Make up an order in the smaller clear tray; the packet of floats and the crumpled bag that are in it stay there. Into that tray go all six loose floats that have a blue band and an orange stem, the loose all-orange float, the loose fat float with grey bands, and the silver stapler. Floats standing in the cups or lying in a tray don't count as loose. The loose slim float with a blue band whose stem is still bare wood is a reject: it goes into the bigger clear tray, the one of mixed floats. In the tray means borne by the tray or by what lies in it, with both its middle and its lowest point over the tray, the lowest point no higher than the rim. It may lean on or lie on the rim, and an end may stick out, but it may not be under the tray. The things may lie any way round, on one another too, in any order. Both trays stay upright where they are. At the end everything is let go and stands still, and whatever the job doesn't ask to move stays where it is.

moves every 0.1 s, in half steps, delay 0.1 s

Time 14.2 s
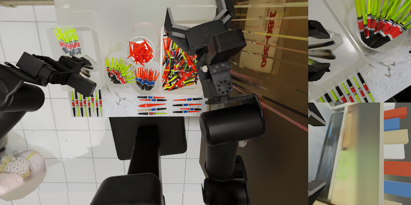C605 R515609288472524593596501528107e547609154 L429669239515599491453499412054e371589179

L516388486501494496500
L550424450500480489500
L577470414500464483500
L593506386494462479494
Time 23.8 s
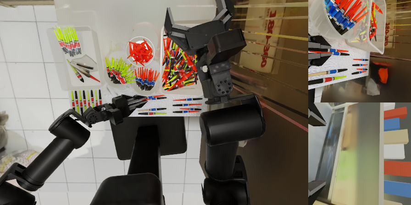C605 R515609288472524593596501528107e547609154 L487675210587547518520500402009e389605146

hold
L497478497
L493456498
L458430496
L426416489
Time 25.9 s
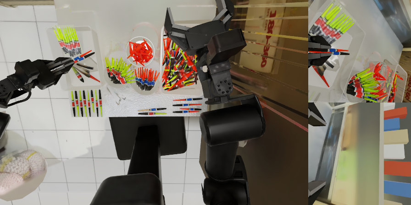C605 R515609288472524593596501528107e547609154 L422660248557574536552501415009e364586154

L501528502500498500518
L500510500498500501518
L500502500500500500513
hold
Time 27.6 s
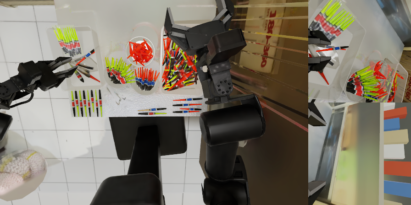C605 R515609288472524593596501528107e547609154 L424656246557574535552500415026e364586153

L593482428500522500500
L603504416497522499500
L604508418498520501500
L604510418498522501500
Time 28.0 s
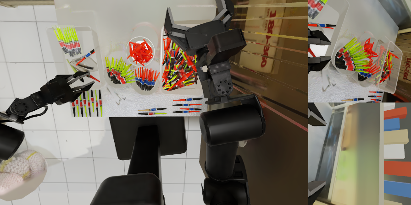C605 R515609288472524593596501528107e547609154 L442652232560575527540501408026e364586151

L604512418498522501500
L603514420498522501505
L605514419497522499505
L603514420497520499505
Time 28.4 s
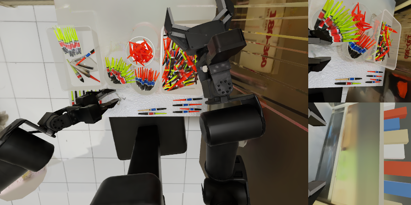C605 R515609288472524593596501528107e547609154 L462656216562576517526501403028e370592151

L603516420498520501500
L601522427498520501500
L597530433497520499500
L566536459498512501500
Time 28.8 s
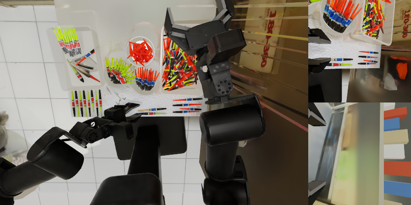C605 R515609288472524593596501528107e547609154 L485661200564576507511500401031e380601153

L542534481
L518520496
L506506498
hold
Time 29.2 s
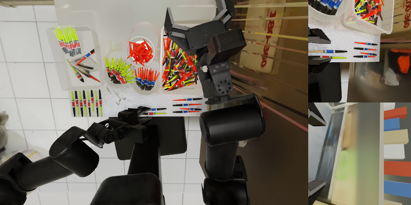C605 R515609288472524593596501528107e547609154 L490665198564577505509500400031e386604154

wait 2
L515508501502500499496
L529518502
L540530500500502500488
L544540505500500500489
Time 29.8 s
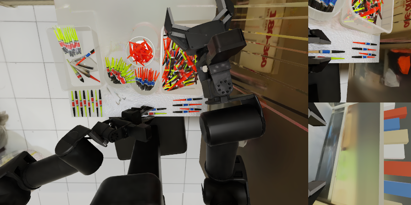C605 R515609288472524593596501528107e547609154 L494668198564577506509500400027e389606155

L529534502500500500493
L508526499
L498520501
L500518500
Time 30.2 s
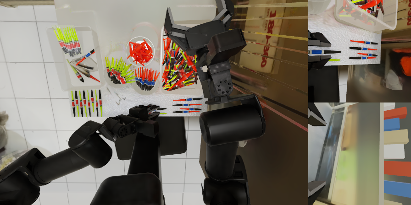C605 R515609288472524593596501528107e547609154 L499674199564577506509501400019e394608156

L499510498
hold
L499500498498500501481
L499500498498500501481
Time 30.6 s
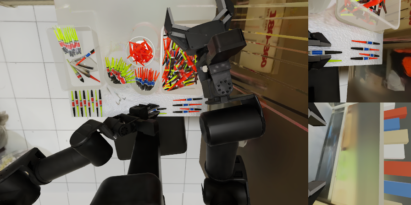C605 R515609288472524593596501528107e547609154 L499676199564577506509501400014e394608156

L500500500500500500491
hold
hold
hold
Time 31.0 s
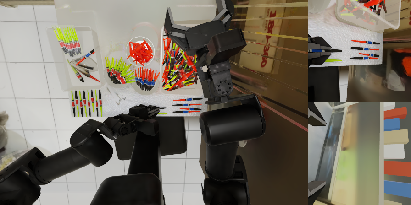C605 R515609288472524593596501528107e547609154 L499676199564577506509500400005e394608156

L500480500
L500460500
L506426506
L511402513
L538404546501502491496
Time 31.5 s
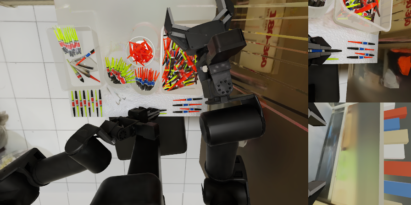C605 R515609288472524593596501528107e547609154 L499666199563577505509499400005e395608158

L561418574503504486496
L564436594503502486496
L568448594502502487496
L570460600502502489496
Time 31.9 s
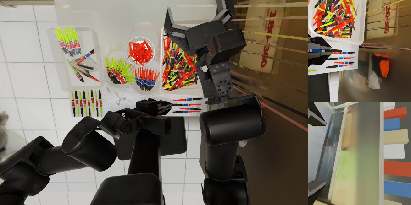C605 R515609288472524593596501528107e547609154 L511650212570571503506499400005e403610168

L573468601504504488496
L559506585503502490496
L546542568501500491496
L521554535e515490529
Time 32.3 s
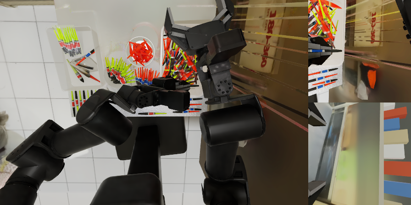C605 R515609288472524593596501528107e547609154 L525648230576565503503501400005e415610180

L503546514e497492522
L495528504501502502514
L497514499499502503513
L500504500500500500510
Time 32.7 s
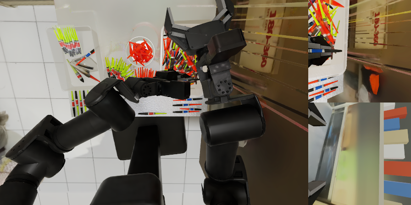C605 R515609288472524593596501528107e547609154 L527655233577564503503500400011e417609183

hold
hold
hold
hold
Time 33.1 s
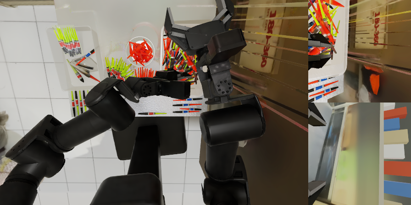C605 R515609288472524593596501528107e547609154 L527655233577564503503500400017e416608183

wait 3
L499480496
L498460490
L497462446
L495478404
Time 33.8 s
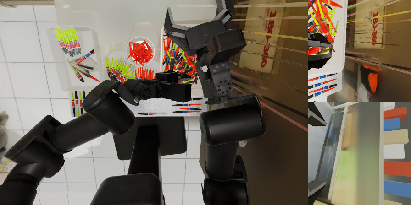C605 R515609288472524593596501528107e547609154 L526651231577564503504500400017e415609181

L496502372498504501533e464512443
L496514367500504500533e464508441
L494546385498504501540
L495572404498504501524
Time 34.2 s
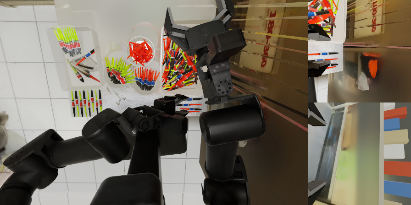C605 R515609288472524593596501528107e547609154 L525652208577564503503501400049e409611171

L494572449499502503513
L496562476
L497530499
L499510498
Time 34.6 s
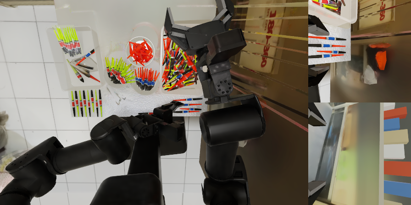C605 R515609288472524593596501528107e547609154 L525664199576565501502500400066e407612165

hold
hold
L521508499500500500493
L540518500500500500493
L551532499500502500487
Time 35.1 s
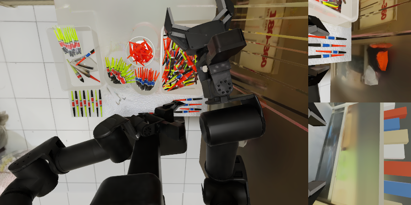C605 R515609288472524593596501528107e547609154 L527666199576565502502500400063e410612165

L551546501500500500490
L529542502500500500493
L506534500
L497522499
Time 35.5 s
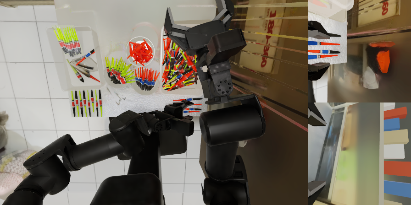C605 R515609288472524593596501528107e547609154 L535674199577564501502500400052e418613166

L500506500
L502498499502500499460
L502498499502500499460
L502498499500500500470
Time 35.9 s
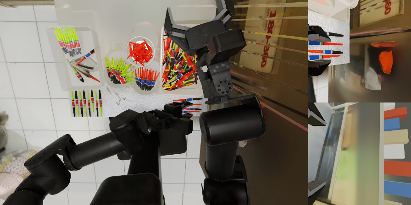C605 R515609288472524593596501528107e547609154 L535675199577564501502500400031e418613166

L500498500500500500488e497498510
L500498500500500500493e497498510
L499500503501500502494
L498502501500500500494
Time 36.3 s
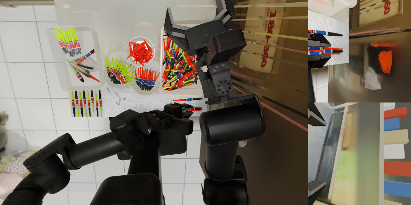C605 R515609288472524593596501528107e547609154 L535675199577564501502500400017e418613167

hold
hold
hold
hold
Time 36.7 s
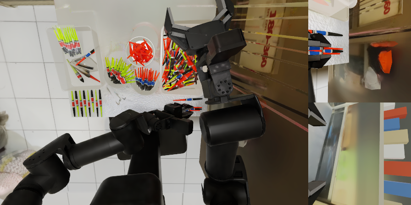C605 R515609288472524593596501528107e547609154 L535675199577564501502500400017e418613167

hold
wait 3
L494478500
L487458500
L444446499
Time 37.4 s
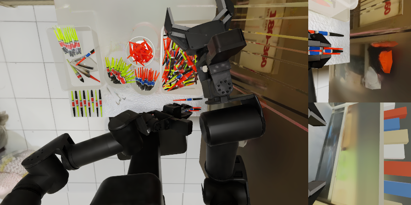C605 R515609288472524593596501528107e547609154 L534673198576565501502500400017e415612167

L400446500
L375452507
L380448509
L378456527501508502490
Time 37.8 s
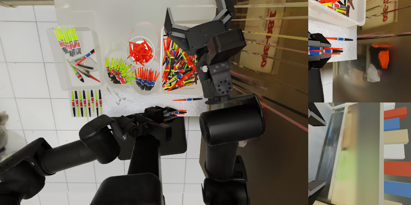C605 R515609288472524593596501528107e547609154 L513663199577564501502500400017e397608165

L379462542501518504490
L379466565506520504490
L378472570505520502490
L378474570503520503490
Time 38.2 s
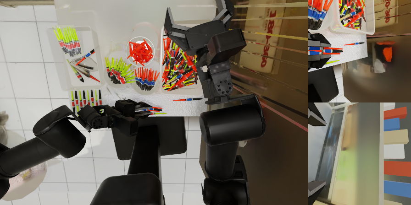C605 R515609288472524593596501528107e547609154 L488656206575565490488499401017e377597168

L377478570504520505490
L378478570504520505490
L377482570505518507490
L377488570504518505490
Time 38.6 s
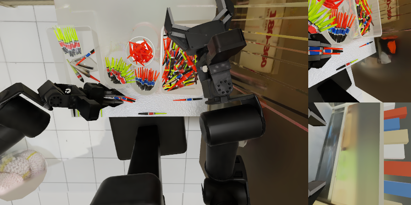C605 R515609288472524593596501528107e547609154 L460651220570568478470500405016e366586174

L376492568504520505490
L376504568504520505490
L378510568502520506490
L420550548501510504490
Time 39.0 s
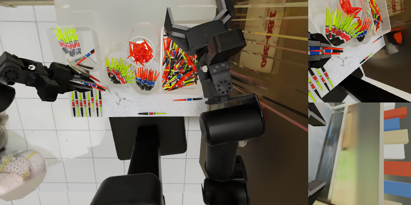C605 R515609288472524593596501528107e547609154 L438651230564570468456500410016e365582179

L458582532503502501490e551544530
L485580505e550544520
L498560501
L503530501500500500520
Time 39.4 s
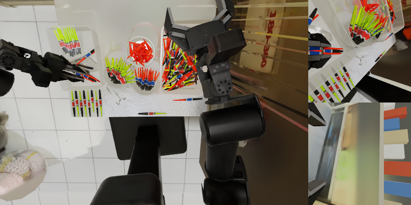C605 R515609288472524593596501528107e547609154 L429664236562571467453500412016e373588184

L502512499498500501520
L502504499500500500515
hold
hold
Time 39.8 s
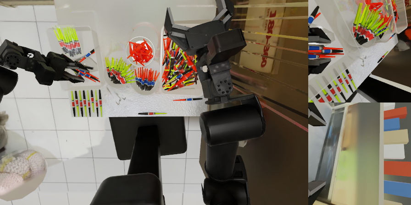C605 R515609288472524593596501528107e547609154 L429667236563571467454500411034e375589185

hold
hold
hold
L502480499
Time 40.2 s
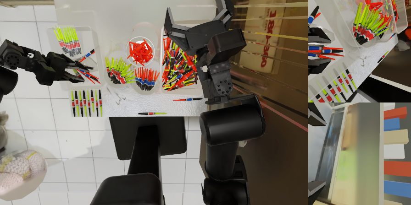C605 R515609288472524593596501528107e547609154 L429667236562571467453500412034e374588185

L502460499
L514432491500494500500
L533414480499490498500
L570440458501482496500
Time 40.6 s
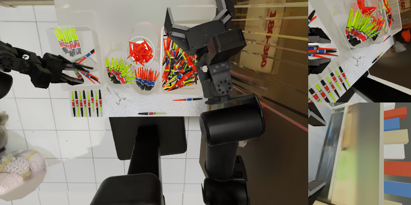C605 R515609288472524593596501528107e547609154 L432657235563571469456500410034e369586181

L597476444501472496500
L609496424496470495500
L607498425496470495500
L607504425498470494500
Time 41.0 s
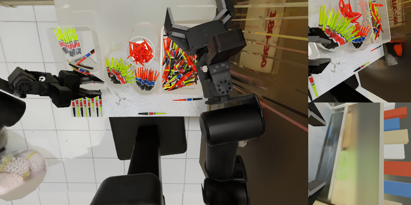C605 R515609288472524593596501528107e547609154 L451652225570569484477502403034e364584170

L608508427498472494500
L608518427495472493500e535548451
L608522427495472493500e549556446
L607530431496470495500
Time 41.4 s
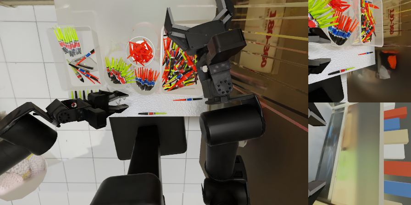C605 R515609288472524593596501528107e547609154 L473655212575567501500502400034e369591161

L609532437496470495500
L616530456496482495500
L621530475497494497500
L616526503
